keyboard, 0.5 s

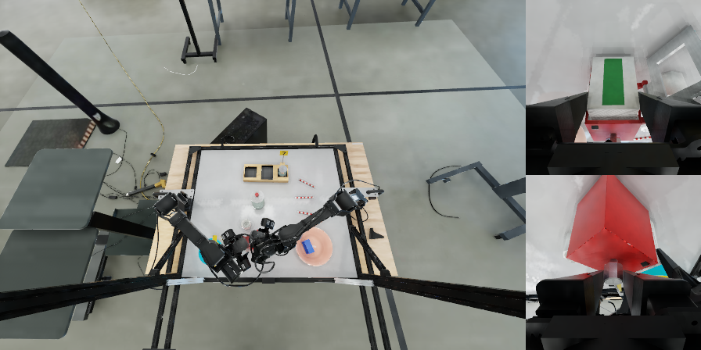R -61 913 99, -60 78 17, -26 1 -97, 20. L -116 955 66, 42 87 27, -52 -1 86, 56. Camera 1026, -2 91 42, 100 3 0

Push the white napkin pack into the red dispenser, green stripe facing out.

R> x20 L> d7 w4 x41
